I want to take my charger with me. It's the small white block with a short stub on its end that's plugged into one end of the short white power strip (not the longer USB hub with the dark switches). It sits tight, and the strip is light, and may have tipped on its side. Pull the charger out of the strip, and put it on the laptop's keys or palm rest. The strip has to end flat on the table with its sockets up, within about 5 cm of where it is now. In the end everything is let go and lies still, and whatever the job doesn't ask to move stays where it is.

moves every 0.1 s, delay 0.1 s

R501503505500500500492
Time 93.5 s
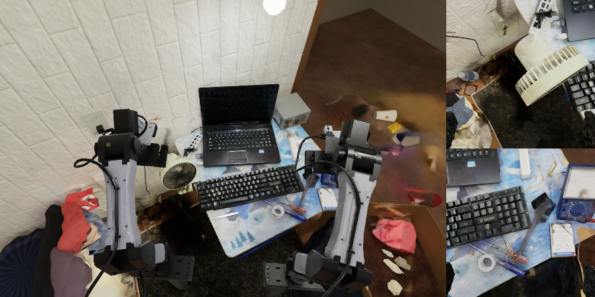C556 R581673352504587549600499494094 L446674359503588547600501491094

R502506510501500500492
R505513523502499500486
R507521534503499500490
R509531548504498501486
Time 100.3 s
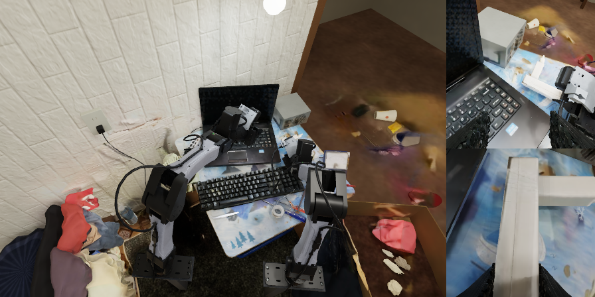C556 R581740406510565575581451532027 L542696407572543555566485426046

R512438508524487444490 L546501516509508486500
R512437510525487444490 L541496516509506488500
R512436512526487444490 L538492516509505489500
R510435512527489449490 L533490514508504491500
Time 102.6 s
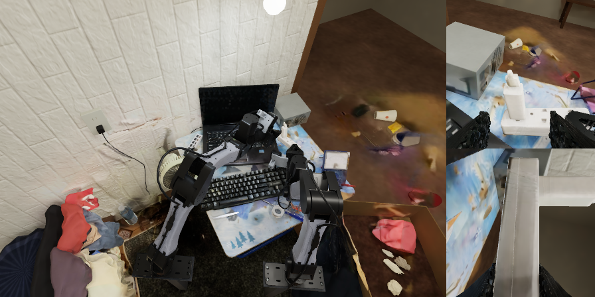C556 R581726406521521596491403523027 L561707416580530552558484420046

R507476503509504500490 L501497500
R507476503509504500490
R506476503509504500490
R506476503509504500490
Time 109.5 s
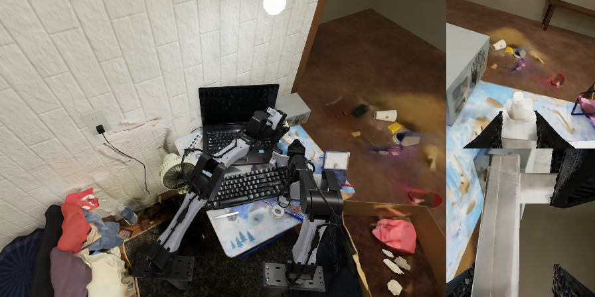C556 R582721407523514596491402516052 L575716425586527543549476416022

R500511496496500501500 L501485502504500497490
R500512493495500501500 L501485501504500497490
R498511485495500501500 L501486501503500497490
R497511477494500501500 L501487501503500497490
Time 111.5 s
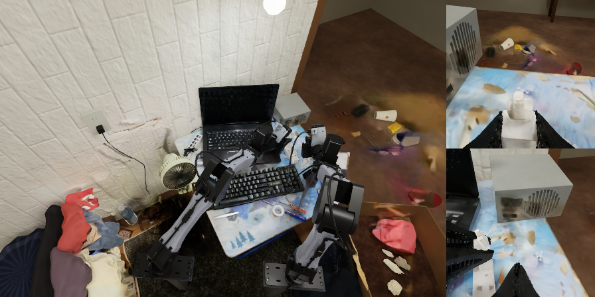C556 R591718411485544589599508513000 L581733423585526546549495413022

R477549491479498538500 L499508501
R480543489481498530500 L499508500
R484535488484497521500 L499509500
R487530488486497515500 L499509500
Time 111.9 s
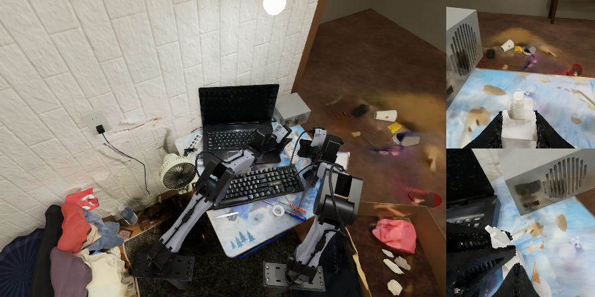C556 R587723412474545585594534510000 L582733423585526546549495413022

R489529488487496512500 L499509500
R490529488487496510500 L499509500
R491529488487496509500 L499509500
R491530487487496508500 L499508500
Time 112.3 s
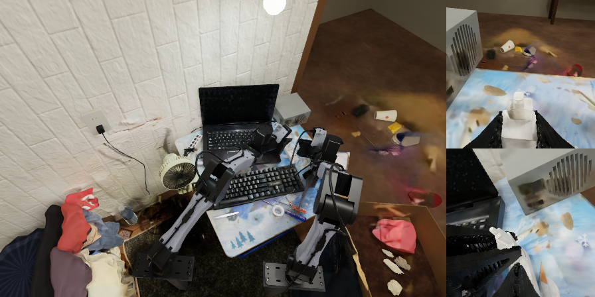C556 R587723413473544585593536510000 L582733423585525546549495413022

R491531487487496508500 L499509500
R491532486487496509500 L499509500
R491532486487496509500 L499509500
R491532486487496508500 L499509500
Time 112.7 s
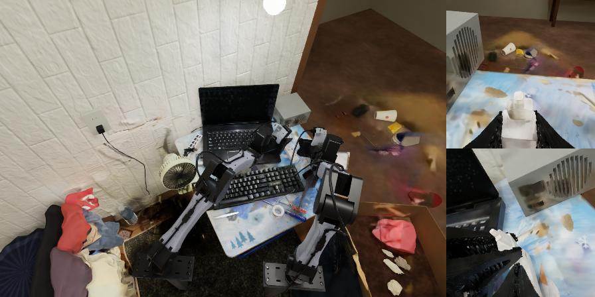C556 R587722413473544586592537511000 L582733424585524547549496413022

R491532486487496508500 L499509500
R491532486487496508500 L499509499
R491532486487496508500 L499509499
R491532486487496508500 L499509500
R491532486487496508500 L499509500
R492530487487497507500 L499509499
R493524488488498506500 L499509500
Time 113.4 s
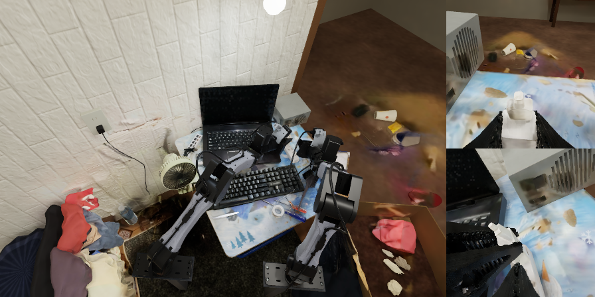C556 R586725412470545584591539511000 L582733424585524547549496413022

R494517489490499505500 L499509500
R495513491492499504500 L499509500
R496512491492499503500 L499509499
R496512492492499503500 L499509499
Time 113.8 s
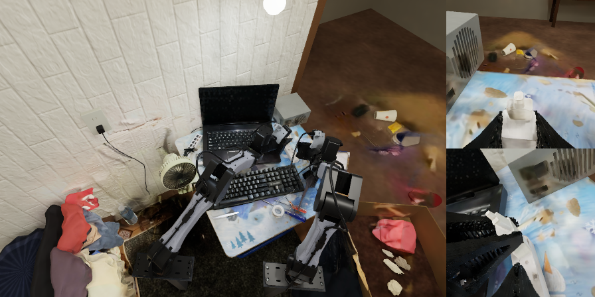C556 R585727411469547583591541511000 L582733424585524547549496413022

R496513492492499503500 L499509500
R496512492493500503500 L498509500
R496513491492500503500 L498509500
R496514491492500503500 L499509499
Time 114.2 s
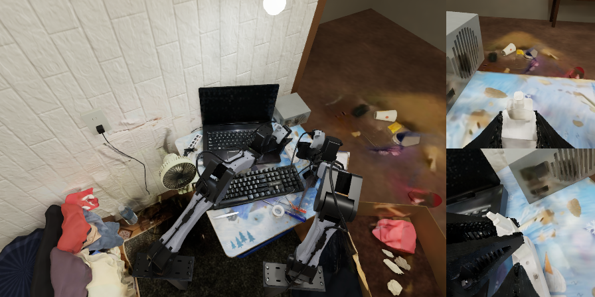C556 R585727411468547582590541511000 L582733424585523547549496413022

R495517493492499503500 L498509499
R493521495492498503500 L498509500
R489528499492496503500 L498509500
R486533502493495503500 L498509500
R486532503494495502500 L499509499
R486528502496495501500 L498509500
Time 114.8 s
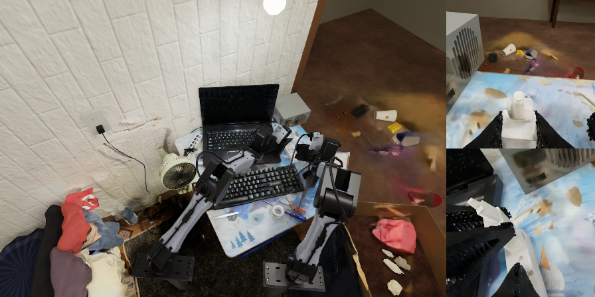C556 R585734412467549580589543511000 L582733424585523547549496413022

R487521502497496500500 L498509500
R489517502498496500500 L498509500
R490515501498497500500 L499509499
R491514500498497500500 L498509500
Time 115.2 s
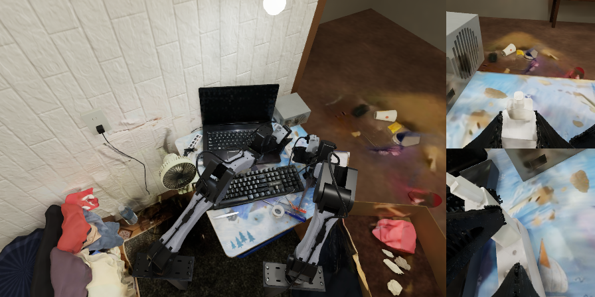C556 R584740414465550579589544512000 L582733424585523547550496413022

R491514498497498500500 L499509499
R491516496496498501500 L499508499
R490521489490499502500 L498508500
R490527483485500503500 L498509500
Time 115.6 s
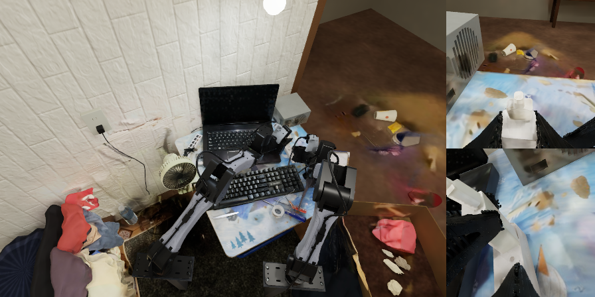C556 R584740415465548581589543514000 L582733424585523548550496413022

R488541474479501504500 L499508499
R487555465473502505500 L499508499
R485572453466503506500 L498508499
R483587441459503507500 L499508499
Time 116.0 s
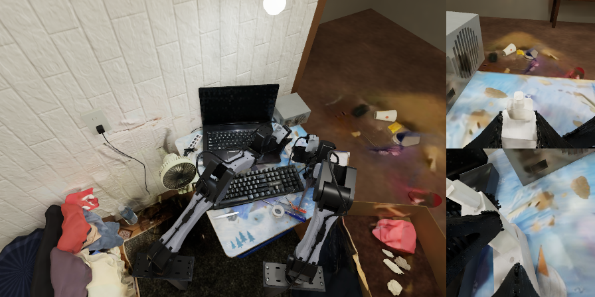C556 R584740415465548580589543514000 L582733424585523548550496413022

R480601427452504508500 L499508499
R478616413445505509500 L499508499
R476623404441505510500 L499508499
R474630395437506510500 L499508499
R474629396437506510500 L498508499
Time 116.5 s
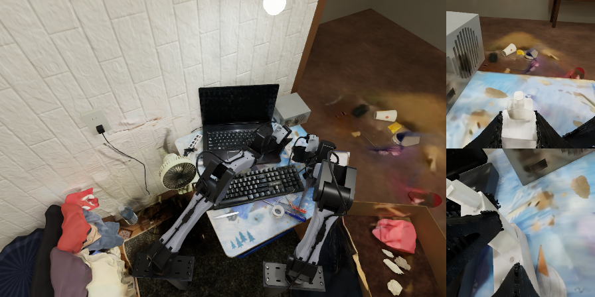C556 R584740415465548580589543513000 L582733424585523548550496413022

R475627397438505510500 L498508499
R475627397438505510500 L498508499
R474627397438505510500 L499508499
R474627397438505510500 L499508499
R474627397438505510500 L498508499
R475627397438505510500 L498508499
R475627397438505510500 L498508499
R476634392435506510500 L501481501504500497490
R477640386432506511500 L504453504510500491490
R475644380430506511500 L504426504517497486490
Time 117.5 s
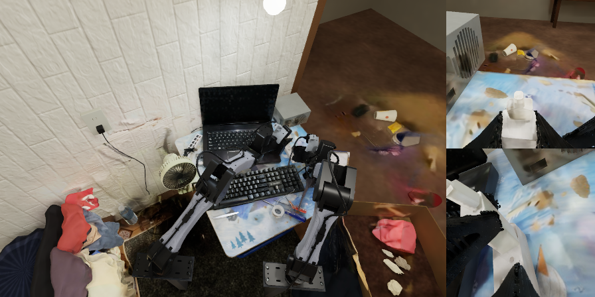C556 R584740415465548580589543513000 L582733424585523548550496414022

R474644374428506511500 L505398504523493482490
R474644374428506511500 L504381503526501478490
R474644374428506511500 L503364501529511475490
R474643374428506511500 L502352499532504474490
